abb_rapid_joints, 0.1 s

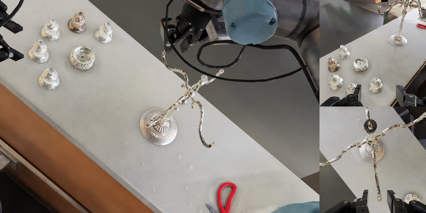R joints 99 -79 92 -103 -90 -16, 532 -199 222, 0 0 -100, -44 90 0, 36. L joints 53 -83 133 -180 -112 -155, 447 122 161, 24 -67 -71, -94 -34 0, 63. Camera 0 -1 847, 50 -25 -83, 15 -92 36
T_ROB_R: MoveAbsJ [99.4,-78.9,92.1,-103.2,-90.1,-16.4], vmax, fine, tool0;
T_ROB_R: g_MoveTo 36.3;
T_ROB_L: MoveAbsJ [52.6,-83.1,133.3,-180.3,-112.5,-155.3], vmax, fine, tool0;
T_ROB_L: g_MoveTo 62.6;

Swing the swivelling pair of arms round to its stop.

T_ROB_R: MoveAbsJ [97.5,-79.4,92.5,-102.9,-90.1,-9.4], vmax, fine, tool0;
T_ROB_R: g_MoveTo 35.9;
T_ROB_L: g_MoveTo 62.3;
